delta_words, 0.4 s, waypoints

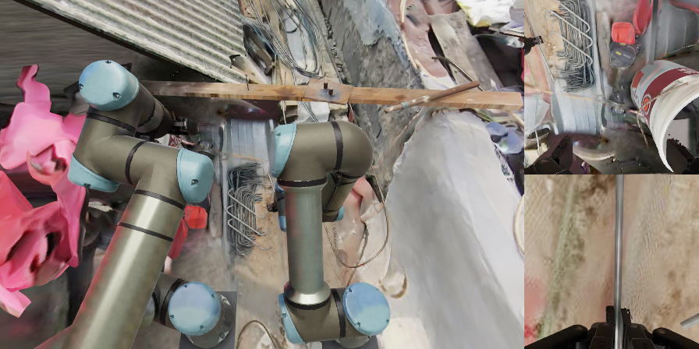R 71 1119 580, -2 98 17, -97 2 -25, 8. L -242 535 499, -2 87 49, -100 -2 -1, 88. Camera 1050, -1 82 57, 100 1 0

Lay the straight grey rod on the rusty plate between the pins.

R up 12 near 2 tipaway 0 close 8
